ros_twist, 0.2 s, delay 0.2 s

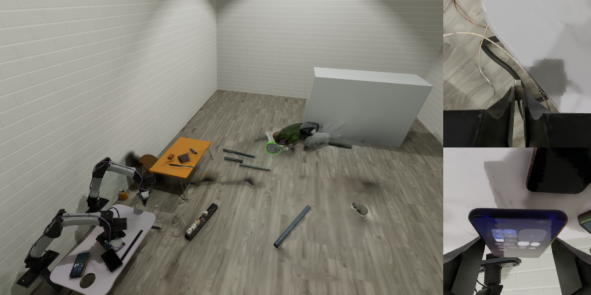R 313 20 328, -18 -1 -98, -34 -94 7, 82. L 354 352 309, 33 -48 -81, -63 -75 18, 9. Camera 1237 -589 1611, -23 79 -56, 96 28 0

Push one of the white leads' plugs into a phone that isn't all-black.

right_twist: {linear: {x: 0.026, y: -0.035, z: -0.002}, angular: {x: 0.00, y: 0.04, z: -0.39}}
right_gripper: {position: 0.066}
left_twist: {linear: {x: -0.001, y: -0.134, z: 0.030}, angular: {x: -0.07, y: 0.11, z: -0.37}}
left_gripper: {position: 0.000}
